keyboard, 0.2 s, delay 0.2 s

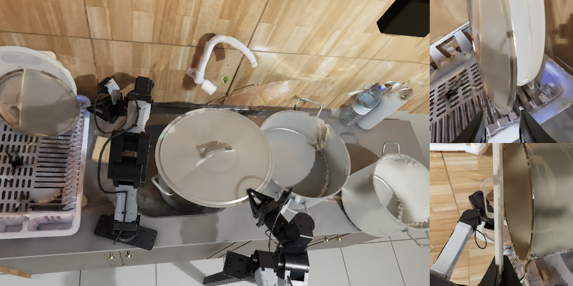R 314 894 292, -54 21 81, 11 98 -18, 3. L -197 987 585, -93 34 13, 27 39 88, 27. Camera 1161, 20 88 44, 98 -22 0

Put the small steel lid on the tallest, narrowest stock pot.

R> x3 L> x1
